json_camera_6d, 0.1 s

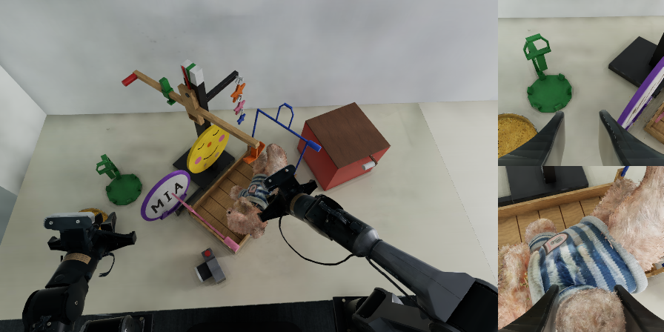R 71 75 763, -33 -9 94, 84 -48 25, 36. L -319 118 643, -7 -45 89, 100 -5 6, 22. Camera 895, 2 -48 -88
{"right": {"position": [0.071, 0.075, 0.763], "rotation": [-0.428, -0.873, -0.233, 0.842, -0.479, 0.249], "gripper": 0.036}, "left": {"position": [-0.319, 0.118, 0.643], "rotation": [-0.019, -0.891, -0.455, 0.997, -0.051, 0.058], "gripper": 0.022}}

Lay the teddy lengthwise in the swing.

{"right": {"position": [0.049, 0.065, 0.774], "rotation": [-0.379, -0.889, -0.257, 0.857, -0.442, 0.265], "gripper": 0.000}, "left": {"position": [-0.319, 0.118, 0.643], "rotation": [-0.019, -0.891, -0.454, 0.997, -0.051, 0.059], "gripper": 0.022}}
